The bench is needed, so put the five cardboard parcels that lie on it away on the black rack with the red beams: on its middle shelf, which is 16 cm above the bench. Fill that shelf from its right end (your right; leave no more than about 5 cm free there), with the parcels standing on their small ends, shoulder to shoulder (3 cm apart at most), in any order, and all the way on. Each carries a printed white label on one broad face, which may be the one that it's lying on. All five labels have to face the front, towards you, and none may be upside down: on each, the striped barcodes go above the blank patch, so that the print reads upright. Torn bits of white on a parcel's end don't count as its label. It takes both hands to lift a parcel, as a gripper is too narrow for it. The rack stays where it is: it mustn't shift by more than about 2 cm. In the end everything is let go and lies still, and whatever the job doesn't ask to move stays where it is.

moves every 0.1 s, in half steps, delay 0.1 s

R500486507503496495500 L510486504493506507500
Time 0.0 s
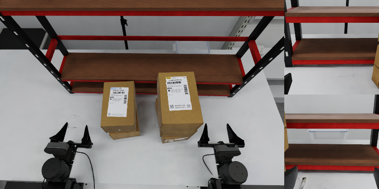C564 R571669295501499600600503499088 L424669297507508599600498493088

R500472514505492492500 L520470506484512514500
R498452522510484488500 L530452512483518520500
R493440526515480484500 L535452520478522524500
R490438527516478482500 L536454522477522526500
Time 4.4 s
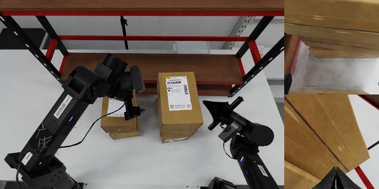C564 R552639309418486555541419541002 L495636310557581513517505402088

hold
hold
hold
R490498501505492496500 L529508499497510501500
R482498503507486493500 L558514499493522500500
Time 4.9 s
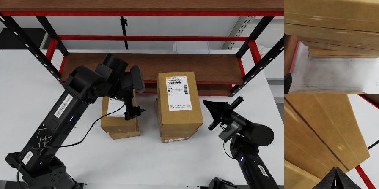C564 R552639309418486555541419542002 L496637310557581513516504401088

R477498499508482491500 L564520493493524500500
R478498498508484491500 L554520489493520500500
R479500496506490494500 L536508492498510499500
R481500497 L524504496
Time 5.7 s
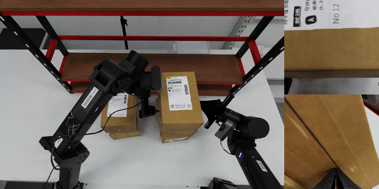C564 R544639309410489543531415543001 L510639310559581501501501400088

R470506476503484495500 L567478483501514477500
R465508469503480492500 L579470476502518471500
R467500470504480493500 L575462474503518469500
R469492471506480494500 L575452474504518467500
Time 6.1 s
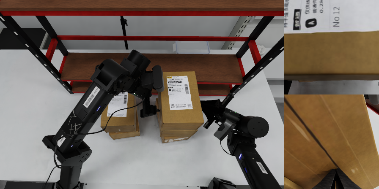C564 R544639309411489544532415543001 L511639310559581501501501400088

R467482458509480494500 L573444463505518470500
R466476445509478494500 L570436452505518470500
R463462427514478492500 L569422432514518474500
R462454417517478492500 L572414423527514477500
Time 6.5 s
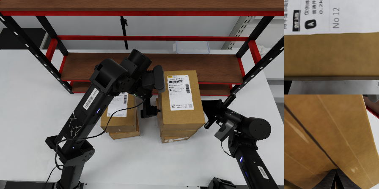C564 R544635307412487546534415541001 L510636309557582505502504400088

R467456425517478492500 L578408429537512476500
R473466438514480490500 L587404441541512472500
R479472454512482489500 L597412455542514467500
R482474461513484487500 L601416460542516467500
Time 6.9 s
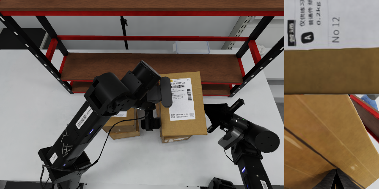C564 R544626300413483546534412532001 L510629302546585526504528404088

R488478471513484487500 L608418467543518466500
R491480480513486487500 L612424472543520466500
R496484491514488485500 L620430479545522467500
R500486500512490484500 L623436481544524468500
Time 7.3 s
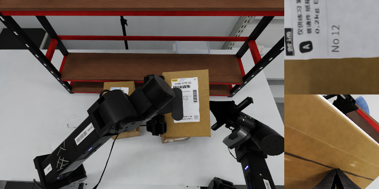C564 R547620301414481547534410526001 L513623303540576551504554416088

R504488512512492484500 L631446488542526467500
R507490519512494484500 L634452490541530469500
R511492528513494487500 L641458497540534471500
R509492534513494487500 L645464499539538472500
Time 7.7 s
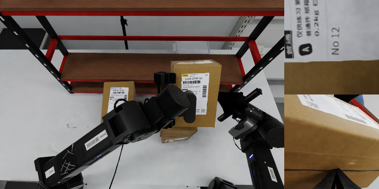C564 R553618309416481551533408521001 L519619311536559573503577436088

R494496513510492488500 L629470479523540472500
R491496518511492490500 L629474479522544473500
R495494530512492489500 L636480491525546476500
R493496526512492489500 L633482484521548478500
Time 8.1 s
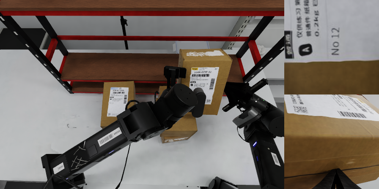C564 R560617318418480554534407517001 L526618321535543584502589454088

R489498529511494490500 L632486486520550480500
R488498535511494490500 L629490491523550482500
R490500539510496492500 L630494492524550484500
R482502532510494492500 L624496486520552487500
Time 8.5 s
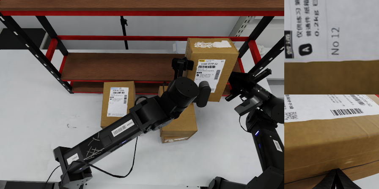C564 R566618329423478560536408514001 L532618332535528589501595469088

R476498520511492490500 L618496475516552486500
R468496513511490490500 L611496466512554489500
R464496508509488489500 L607496458509552489500
R463496503508486491500 L605496453508552491500
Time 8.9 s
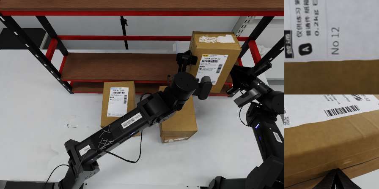C564 R570619336427477564538408511001 L536619340537519591500598479088

R461494499508486491500 L603496449506552490500
R460494496508486491500 L602496446506552490500
R458492495509486489500 L602496444505550492500
R458494495509486489500 L601496445505550492500
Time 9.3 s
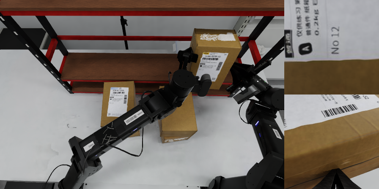C564 R572619340428477566539408511001 L537619344538515591500599484088

R458494495508486491500 L601498445505550492500
R456494491508484491500 L598496439503550492500
R455492486509482489500 L597494433503550492500
R452490482509482489500 L593494431500550493500
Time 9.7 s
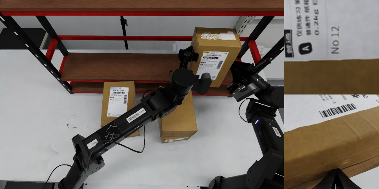C564 R573620342429477567540409510001 L538620346539513591500599486088

R451490481509482489500 L593494431500550493500
R451492481509482489500 L593496431500548493500
R451492481509482489500 L593496431500548493500
R451492481509482489500 L593496431500548493500
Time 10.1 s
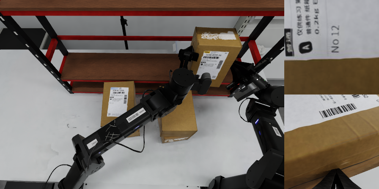C564 R573620342430477567540409510001 L539620346539513591500599486088

R451492481509482489500 L592494428500548493500
R451492481509482489500 L591496430500548493500
R458500507508488491500 L600504457509550494500
R467508534505494492500 L609514484519554493500
R466508531503494492500 L609514481516554493500
R465516530499496490500 L610520475515554495500
R467518534500498488500 L612522476518556495500
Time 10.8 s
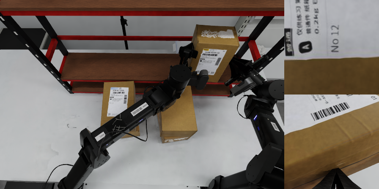C564 R575624350435479573541410510001 L541624355542507590499600492088

R468524539497500489500 L613526479520558494500
R465530530493496489500 L610530468514556497500
R461526518494494487500 L607526454511554497500
R452514505499488487500 L601516441508552495500
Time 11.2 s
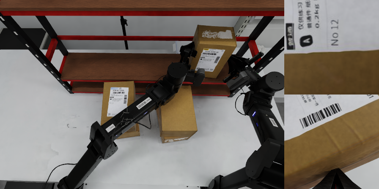C564 R580631359445487582542410513001 L546633364549502587499600499088

R446508496500482488500 L595512435507548497500
R440514490500478493500 L590522432503544499500
R438520489498474496500 L587532430499544502500
R436526488497472498500 L587540430495544504500
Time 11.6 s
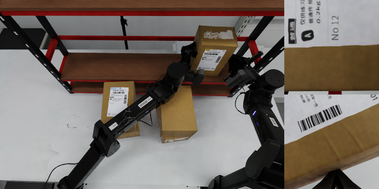C564 R582632361449489586539409512001 L548634366552498586500600502088

R436532488494472498500 L588550428493544507500
R451530491494478498500 L572546442493536507500
R467530496493484500500 L557542455493530507500
R479530499493488500500 L543538466491524506500
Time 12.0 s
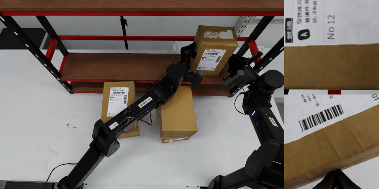C564 R582632361450489586539409511001 L547634366553496585501600504088

R488528500493492500500 L534536472491518506500
R494526501493494500500 L527530477492514505500
R499522502494496501500 L521528482494512506500
R499518502 L521522485495512504500
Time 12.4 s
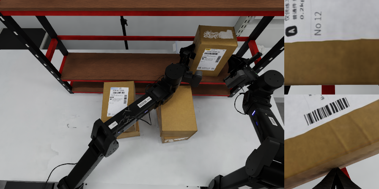C564 R582635361450490586540409513001 L547637366553499585500600502088

R502510501497498501500 L516516486496510502500
R504508500 L510514488496508502500
R509508501500500500500 L505512489496506502500
R511506502 L500506493
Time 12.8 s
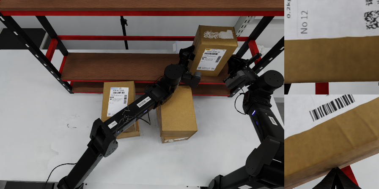C564 R583636361449492586540410515001 L547639366555501584498600500088

R511502502500504500500 L495504497498502499500
R510502504 L498504496
R507502504 L498504499
R503500502 L500504500
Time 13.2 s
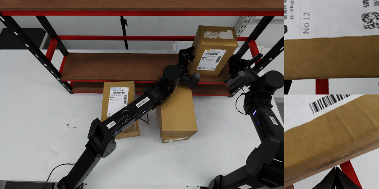C564 R584637361450492586541410515001 L547639364557501582498600500088

L500506500
R502502504 L500504500
L500504500
L498504499
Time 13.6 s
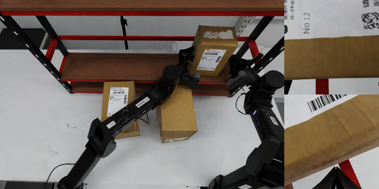C564 R585637361450492586541410515001 L547639364557501582498600501088

L497504501
L499504502
hold
hold
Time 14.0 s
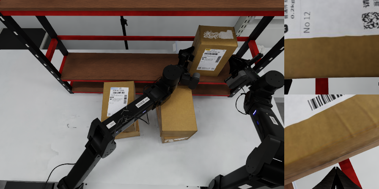C564 R585637362451492587541410515001 L546639364557501582499600500088

R499506471503498495500 L477496507487500501500
R497514441506496490500 L453490511476500501500
R498508451505496492500 L458490511481500500500
R497506448508494491500 L450476509481500497500
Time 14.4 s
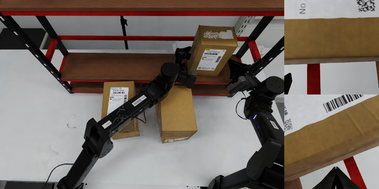C564 R585639357451492587539409514001 L543640365557509582496600491088

R501518434507494488500 L442478501473504497500
R500514443506494490500 L448476500476504497500
R487512449509490489500 L439476495474502496500
R478520446510488488500 L438488482466502498500
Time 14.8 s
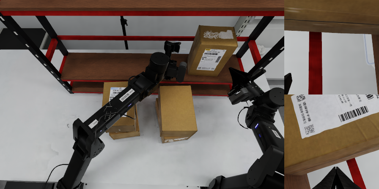C564 R585642347447491585533406510001 L531637366556523579497597474088

R482514461506490490500 L457488485476504497500
R476512463506490490500 L455490478476502497500
R466520457507488488500 L450498464466502498500
R459526453510484488500 L442500449461500499500
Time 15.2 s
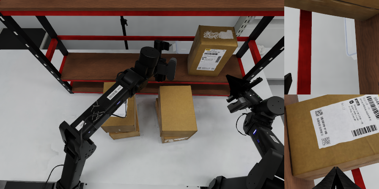C564 R582645339442491581526404508001 L522638363557538573497589455088

R458524454510484488500 L444500443462500497500
R470514469507490493500 L468502461474500496500
R470512469507490493500 L475508458474500496500
R464518463506488490500 L469512448469500497500
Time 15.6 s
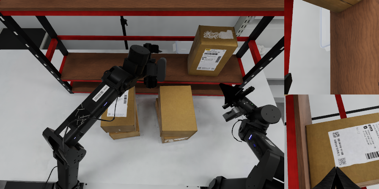C564 R575649333435490576520402505001 L513640354556554563498577436088

R470516469505490492500 L476502456476502497500
R468516468505490492500 L479502454476500497500
R461520464508488491500 L480514442469500497500
R469516471505488492500 L485508453476500497500
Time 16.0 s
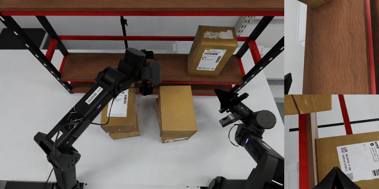C564 R570653327431491571515401502001 L508643344555565553499564423088

R471516470507488493500 L493508451477500495500
R466520464507488493500 L497514441470500495500
R470516469504490493500 L501510449476502497500
R471516470504490493500 L504512448477502495500
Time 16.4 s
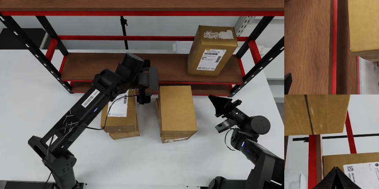C564 R564656322426491566510401498001 L506648335554574540500548412088

R470518469504490493500 L507516448475500494500
R470520469504490493500 L510514447475500494500
R477514473504492493500 L511510457482502495500
R481510478505492496500 L510506466486502496500
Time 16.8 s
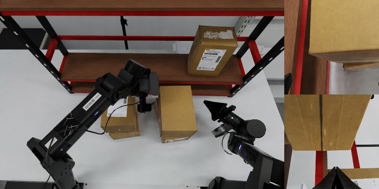C564 R560658318422492563507400496001 L506653326554579530501534406088

R484508480502492497500 L507504474489502495500
R486510482501494498500 L507500478490502496500
R488510485 L509496482493502496500
R490506486501496498500 L508496484494502494500
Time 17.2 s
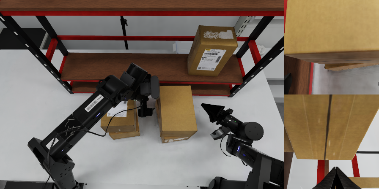C564 R557660315420492560505400493001 L507656321553582522502525403088

R490508489 L507498485496502495500
R489508488499496497500 L509496486496502495500
R490508486 L509492486497504493500
R493506489 L506490490499504494500
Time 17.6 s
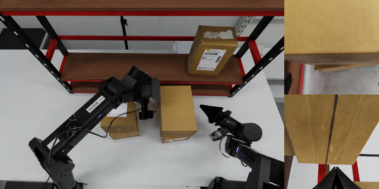C564 R556661314419492559504400492001 L507659318553583518502520402088

R494504491 L505488496
R495504492 L506486499
R497504493 L506486499
R497504493 L506486499
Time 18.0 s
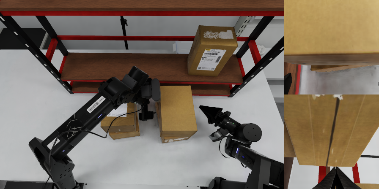C564 R556661313419493558503400492001 L507659317554583517502519402088

R497502493 L506486499
R498502496 L504488498
L503490499
L502496501
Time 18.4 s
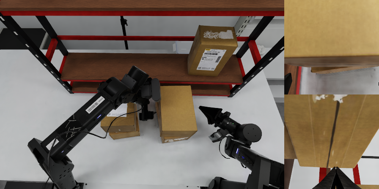C564 R555661313419493558503400492001 L508658317555582517502519402088

hold
hold
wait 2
R491506492508496495500 L489488476490498501500
R482512484513494491500 L476478452477498502500
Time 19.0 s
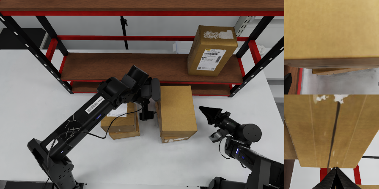C564 R555662312419493558503400492001 L508657316555582517501519402088

R478514479515494488500 L489502446475498503500
R481514478515494488500 L507534455475498503500
R485510483511494493500 L516562475480500502500
R488506485509494494500 L516566489487502501500
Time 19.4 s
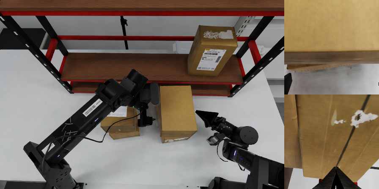C564 R552664309416494554498401486001 L507657309555583507501507400088

R485502490505496496500 L519546500493500500500
R479502496 L523522501
R477502495500496500500 L532502499499502494500
R476502492500494500500 L538492496501504491500
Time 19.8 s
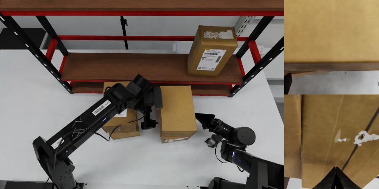C564 R548665306414494550496402482001 L511666307555584502500502400088

R475502487501490498500 L545486493501508487500
R472504480501484498500 L556478490501510479500
R466502471502478497500 L569468484503514473500
R461502464500474496500 L579460479504518467500
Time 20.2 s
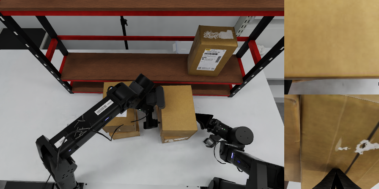C564 R546665306414494551496402482001 L512666307555583502500502400088

R463494465502476497500 L578446481504518464500
R465482466505476496500 L579432479505518463500
R463462458507474497500 L575414471498516458500
R461446449508472498500 L568400463489514453500
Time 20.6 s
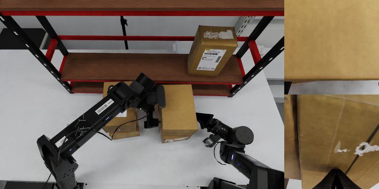C564 R547663307416494554496402483001 L513664308555583502501502400088

R458444447506470499500 L563396457475510449500
R455448448503468499500 L559394459466506445500
R454456452500468500500 L556398464461504445500
R454460452498468499500 L552400469463502446500
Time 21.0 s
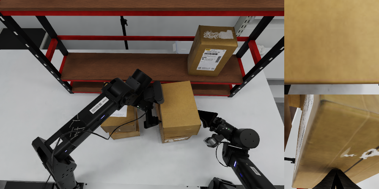C564 R547653306418489556499402480001 L513657304562578493507486401088

R453464454499470497500 L550402477464500449500
R451466455499468497500 L546404484464500452500
R447468457499468497500 L540408490465498454500
R445466456499468497500 L538416493466498457500
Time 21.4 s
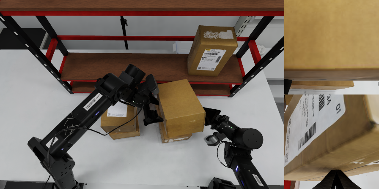C564 R546645307421487560504402482001 L513649302573566482514460409088

R442464457502468497500 L534424498466498460500
R441462458505468496500 L531428503467496463500
R438462459507468497500 L529434506467496465500
R437460458507468497500 L525440509467496470500
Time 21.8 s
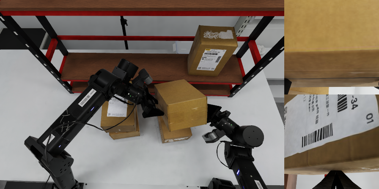C564 R546641309425486564507401486001 L512642303581554476517439423088

R434458458508468498500 L523446512468496473500
R431456459509468496500 L519452514468496475500
R428454460511468497500 L517458518468494480500
R426452460511468497500 L517462518466494483500
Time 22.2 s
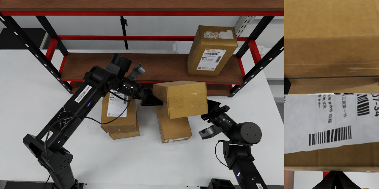C564 R544636313431485571511401490001 L511635307589538473519418446088

R424450464513470499500 L516466520466494486500
R421448464513470499500 L515472521465494488500
R417446467514470500500 L513474525466494490500
R416448468514470500500 L514478523468496491500
